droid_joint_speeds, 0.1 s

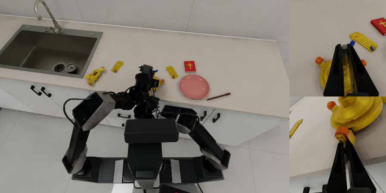R joints 62 134 -53 -64 -65 46, 352 -9 17, 99 -7 -12, -13 -86 -50, 0. L joints -49 122 -76 -35 29 -4, 421 -43 127, 91 -36 -21, -37 -93 0, 10. Camera -115 -7 798, 50 1 -87, -2 -100 -2

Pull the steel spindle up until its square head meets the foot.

[-0.06, 0.01, 0.00, -0.05, 0.06, -0.05, 1.00, 0.00, 0.00, 0.00, 0.00, 0.00, 0.00, 1.00]
